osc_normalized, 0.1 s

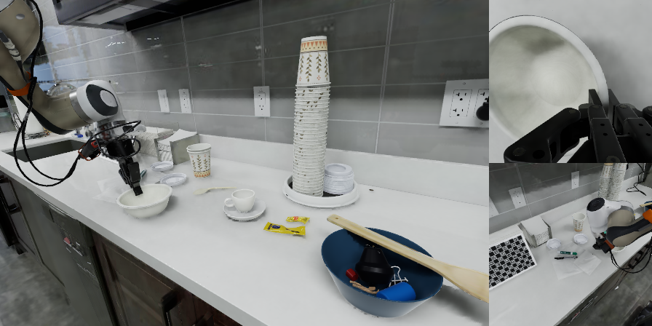R 507 146 43, -5 -37 -93, 13 92 -38, 10. Camera 146 -567 361, 75 58 -33, 59 -80 -6

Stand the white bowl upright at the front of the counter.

[0.000, 0.000, 0.000, 0.000, 0.000, 0.000, 0.35]
